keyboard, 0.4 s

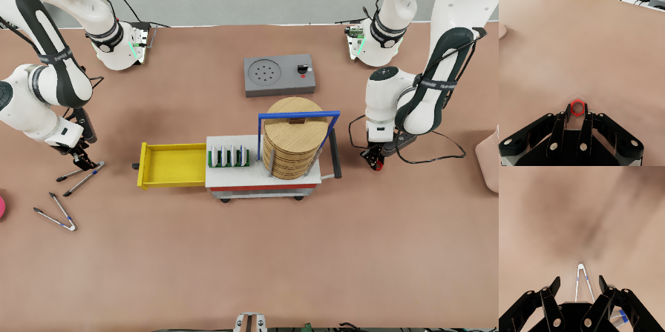R -562 857 357, 2 100 -1, 51 -2 -86, 85. L 433 916 348, 24 88 -41, -86 0 -51, 32. Camera 933, -2 94 35, 100 2 0

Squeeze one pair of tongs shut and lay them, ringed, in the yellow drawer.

R> a34 r2 s30 q2 j1 L> x32
